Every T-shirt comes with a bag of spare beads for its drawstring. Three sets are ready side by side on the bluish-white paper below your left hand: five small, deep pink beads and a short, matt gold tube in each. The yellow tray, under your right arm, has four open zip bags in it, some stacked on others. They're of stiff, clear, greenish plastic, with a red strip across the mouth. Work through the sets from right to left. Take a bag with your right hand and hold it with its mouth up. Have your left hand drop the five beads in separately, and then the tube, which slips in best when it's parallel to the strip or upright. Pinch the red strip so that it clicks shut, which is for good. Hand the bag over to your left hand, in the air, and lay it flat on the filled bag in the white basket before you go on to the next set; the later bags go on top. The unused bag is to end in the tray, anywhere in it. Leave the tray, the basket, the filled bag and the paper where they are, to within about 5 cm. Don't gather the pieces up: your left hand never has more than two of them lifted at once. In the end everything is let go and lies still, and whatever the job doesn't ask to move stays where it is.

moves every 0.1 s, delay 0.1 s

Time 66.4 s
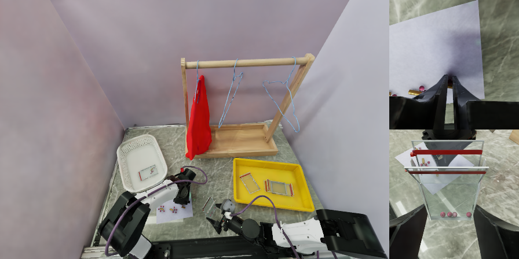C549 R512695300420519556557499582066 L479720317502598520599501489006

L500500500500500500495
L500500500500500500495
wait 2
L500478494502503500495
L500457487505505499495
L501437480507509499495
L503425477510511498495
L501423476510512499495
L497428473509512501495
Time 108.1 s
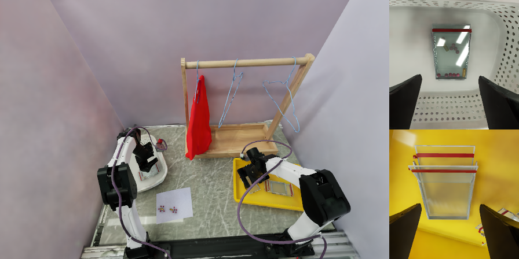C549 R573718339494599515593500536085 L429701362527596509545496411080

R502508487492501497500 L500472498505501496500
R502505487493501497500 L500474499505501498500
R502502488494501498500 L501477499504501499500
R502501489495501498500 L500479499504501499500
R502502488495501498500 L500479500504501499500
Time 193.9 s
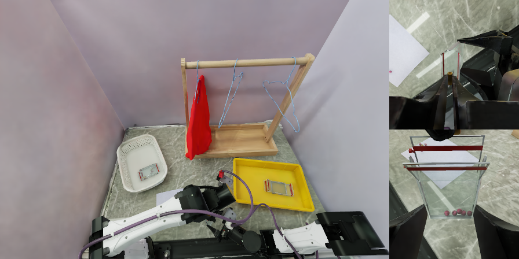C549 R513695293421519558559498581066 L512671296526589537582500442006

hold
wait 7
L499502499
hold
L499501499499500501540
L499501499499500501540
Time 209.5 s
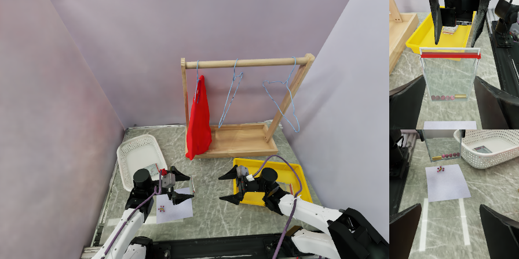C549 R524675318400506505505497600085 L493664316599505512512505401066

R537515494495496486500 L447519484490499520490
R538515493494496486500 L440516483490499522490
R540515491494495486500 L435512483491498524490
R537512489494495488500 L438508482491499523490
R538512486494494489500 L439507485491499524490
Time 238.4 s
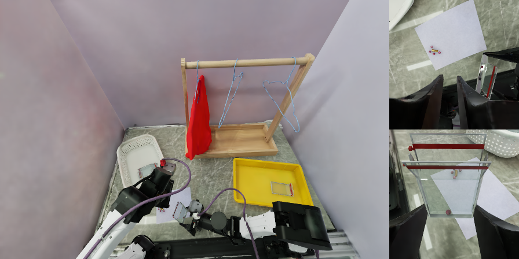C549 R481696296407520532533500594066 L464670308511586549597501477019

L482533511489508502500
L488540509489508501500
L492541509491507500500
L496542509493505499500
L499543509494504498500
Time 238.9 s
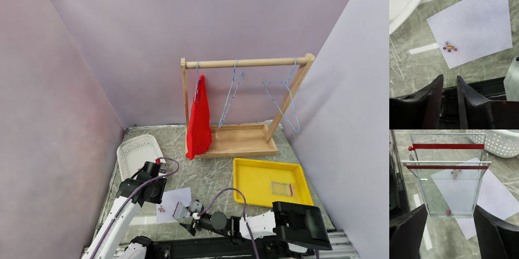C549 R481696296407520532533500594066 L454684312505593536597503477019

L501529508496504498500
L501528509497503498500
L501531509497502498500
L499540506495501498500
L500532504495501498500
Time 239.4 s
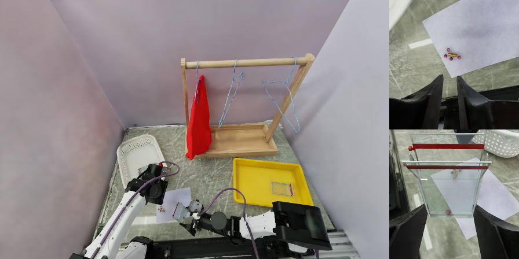C549 R481696296407520532533500594066 L453698313504596529597503476019

L501526506497501497500
L502521508498502497500
L501522506497501497500
L500522503496501498500
L501517502497501497500
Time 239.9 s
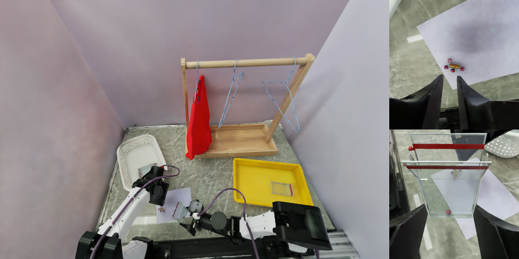C549 R481696296407520532533500594066 L452709314503597523597503478019

L502511502498502497500
L502509502498502497500
L502509500498502497500
L501511499497502497500
L500512497497501498500
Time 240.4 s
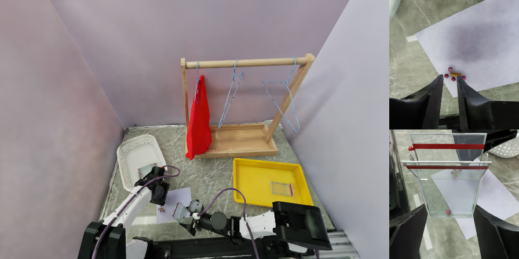C549 R481696296407520532533500594066 L451713315502597523597503478019

L500511498496501498500
L501509498497502497500
L501506499497502497500
L501503498498502497500
L502502497497502497500
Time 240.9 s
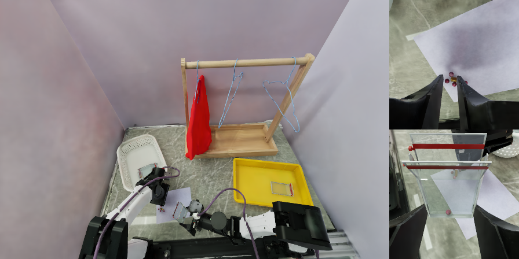C549 R481696296407520532533500594066 L451716316502598522598503478019

L502502497497502497500
L502502496497502497500
L502502496497501498500
L502501497
L501500498
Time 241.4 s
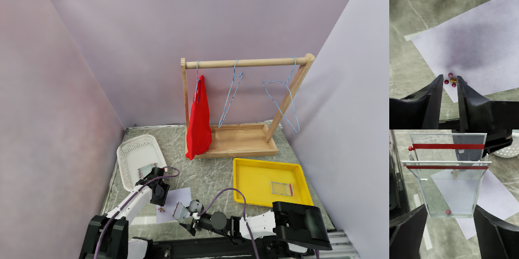C549 R481696296407520532533500594066 L451717316504598521597501477019

L500500498
hold
hold
hold
hold
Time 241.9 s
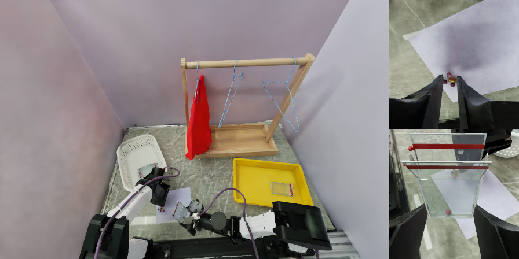C549 R481696296407520532533500594066 L452717315505598519597500477019

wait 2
L500498502
L499501502
L499504502
L499504502
L499507503
L500509503
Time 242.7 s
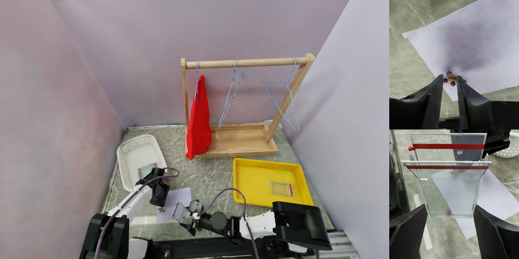C549 R481696296407520532533500594066 L451717314505598518597500477019

L500509503
L500508502
L500506501
L500505501
L499505500
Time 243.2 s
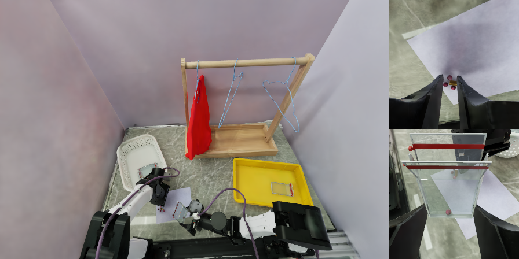C549 R481696296407520532533500594066 L451718315505598519597500477019

L499505499
L499504499
L500502500
hold
hold
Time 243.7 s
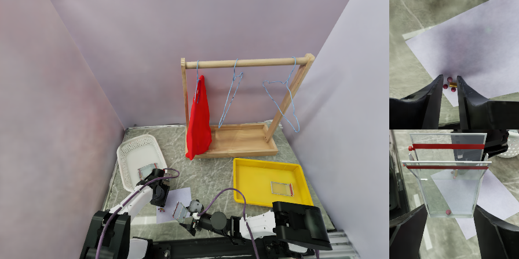C549 R481696296407520532533500594066 L451720315505598519597500477019

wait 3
L500500500
L501500501
hold
hold
L501499502
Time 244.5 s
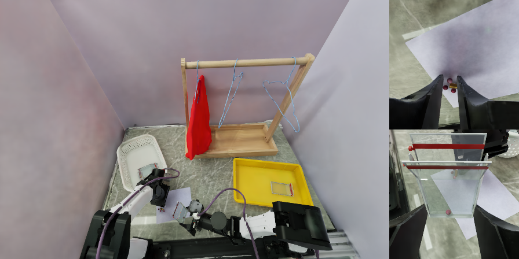C549 R481696296407520532533500594066 L451720315505598519597500477019

L501499502
L501499502
L501499502
L501499502
L501499502
L501499502
L501499502
L501499502
L501498502
L500499502
L500499502
L500499502
L501499502
L501499502
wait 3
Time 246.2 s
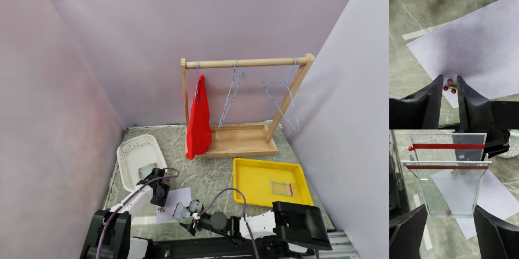C549 R481696296407520532533500594066 L451720316505598519597500477019

hold
L500500500501500500481
L500500500501500500481
L500500499501500500490
L499500499500500500495
L499500498500500500495
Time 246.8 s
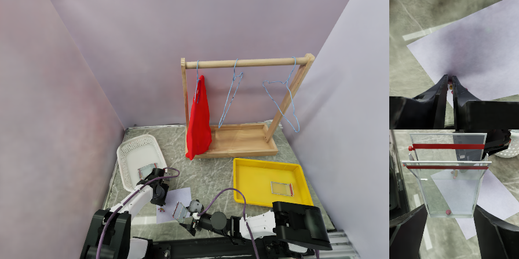C549 R481696296407520532533500594066 L451720316505598520597500477006

L499500498500500500495
L501479497502501499495
L502458497504501499495
L504439496506502498495
L506430494508502498495
L506433487505502498495
L506439480502502498495
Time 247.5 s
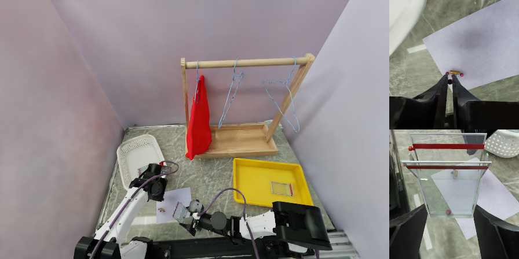C549 R481696296407520532533500594066 L453701319508594533597501475006

L506440478501502498495
L508440479502501498495
L514442475504501497495
L519445472505501497495
L525464468504501497495
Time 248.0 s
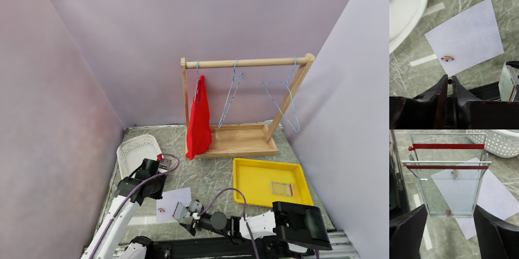C549 R481696296407520532533500594066 L459676315514589544595500469006

L528481467504499498495
L526495470502497499495
L522502477502494499495
L514506484502492500495
L509508490502491501495
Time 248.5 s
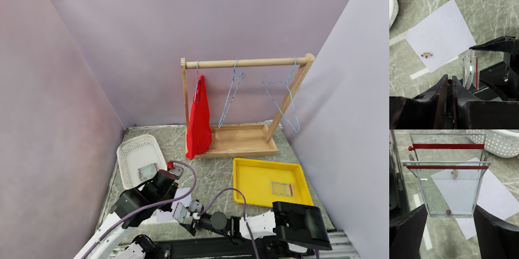C549 R481696296407520532533500594066 L473667304522584549592499460006

L507508492502492501495
L505507495502492500495
L501506498502493501495
L500506500502494501495
L501506500502495501495
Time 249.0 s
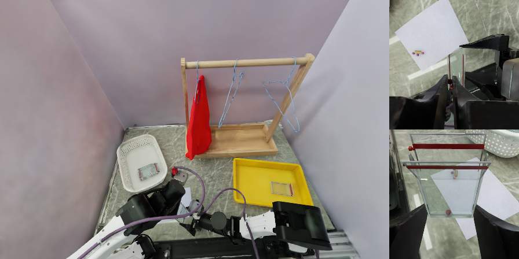C549 R481696296407520532533500594066 L477669300521583551593499464006

L503507499502496501495
L504507499502497500495
L505507500502497500495
L503505502502497500495
L501504504502496500495
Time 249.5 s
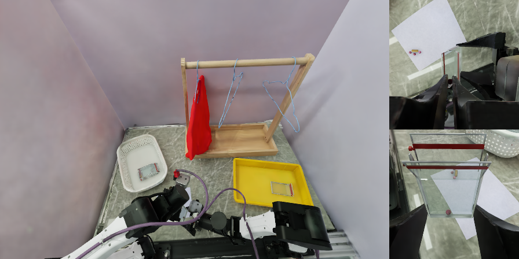C549 R481696296407520532533500594066 L479670298520583552593500464006

L500503505502496500495
L499503505502497500495
L499503504502497501495
L499503504
L500502503
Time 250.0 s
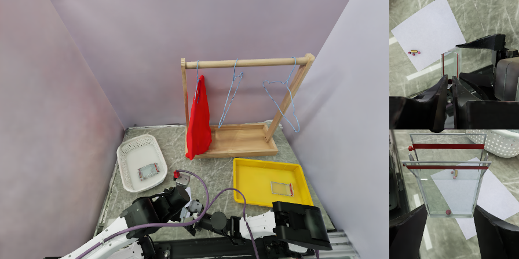C549 R481696296407520532533500594066 L479671298520582553594500466006

L500501503
hold
hold
hold
hold
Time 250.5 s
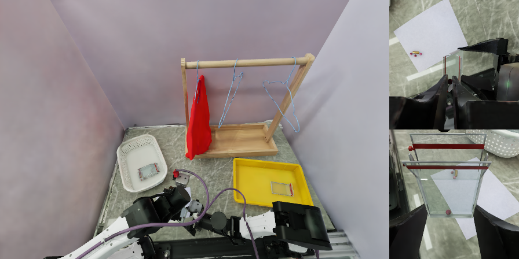C549 R481696296407520532533500594066 L479671299518582555595501468006

hold
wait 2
L500495499499501500514
L500489499499501500511
L486490505497495500509
L472491510495489501500
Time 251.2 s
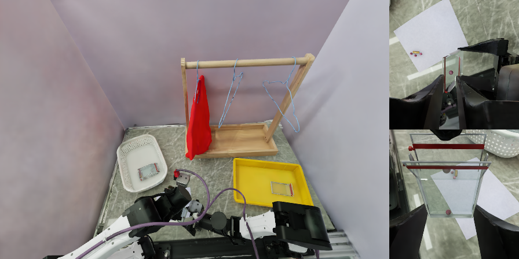C549 R481696296407520532533500594066 L479671300517582554595501468017

L467495510494487501500
L464503508491486502500
L465508506490486501500
L466517506488483500500
L468527504487482500500
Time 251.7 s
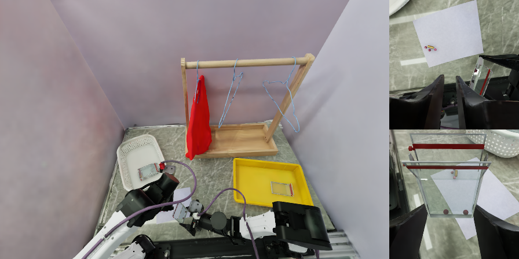C549 R481696296407520532533500594066 L467671306504585552600500492016

L477540500486484500500
L484544500487484499500
L493533501491488497500
L498532503494486495500
L500534504495485495500
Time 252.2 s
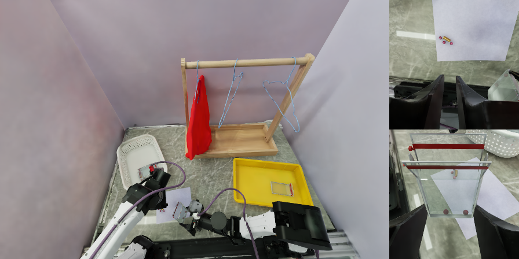C549 R481696296407520532533500594066 L457686306491592537599504515016

L499537502494485495500
L499540502494483495500
L500539504495482494500
L500537505496483494500
L502524505497487494500
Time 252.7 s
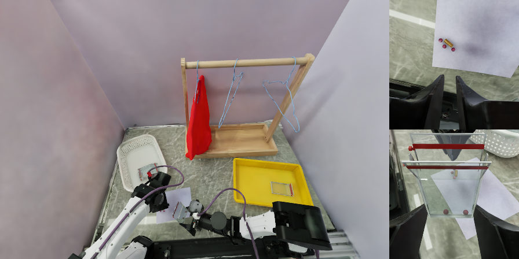C549 R481696296407520532533500594066 L455701306486595527594504533016

L502519505498489494500
L503516504499490494500
L501520501497490495500
L500519499496491496500
L501515500497493496500
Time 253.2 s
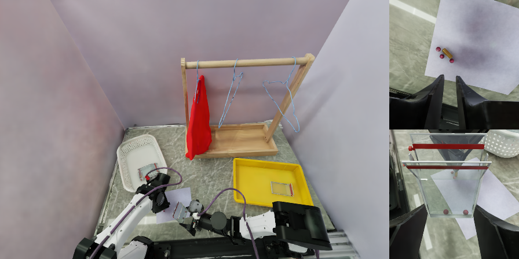C549 R481696296407520532533500594066 L454710307486596522589503545016

L502509500498495496500
L502507499498495496500
L501508498498495496500
L500510497497495497500
L499511496497495497500
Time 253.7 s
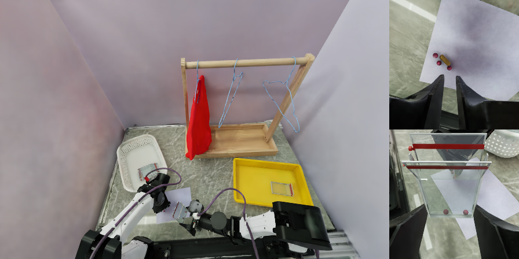C549 R481696296407520532533500594066 L454714308486597521587501549016

L500509497497495497500
L501506497497496497500
L501503497497497497500
L501501496498498497500
L500500496498499497500
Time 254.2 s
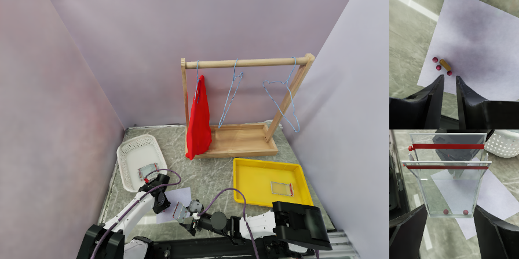C549 R481696296407520532533500594066 L454716308486597519585501552016

L500500495498499498500
L500500495498499498500
L500500495
L500500496
L500499497
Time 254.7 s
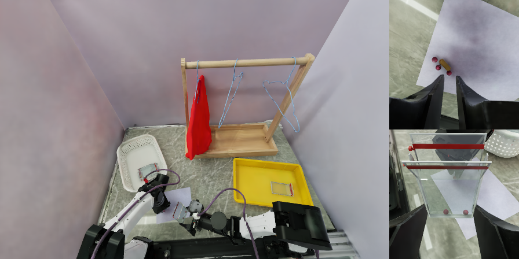C549 R481696296407520532533500594066 L454717308488598519585500553016

L500499497
L499499497
L499499498
hold
hold
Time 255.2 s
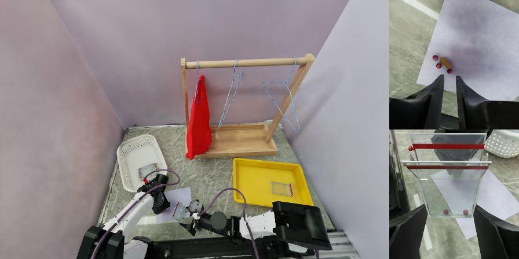C549 R481696296407520532533500594066 L454716308489598518585500553016

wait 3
L501502502
L501503502
L501506502
L501509502
L501511501
L501511501
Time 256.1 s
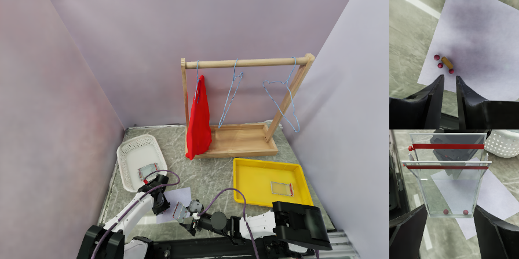C549 R481696296407520532533500594066 L454718307488598517585501553016

L501507503
L502505505
L502503506
L502502506
L502502505
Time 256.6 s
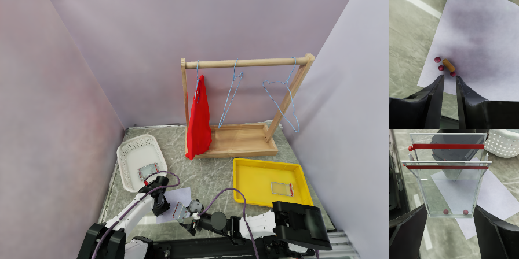C549 R481696296407520532533500594066 L454719306488598517585501553016

L501502504
L501502504
L501501503
hold
hold
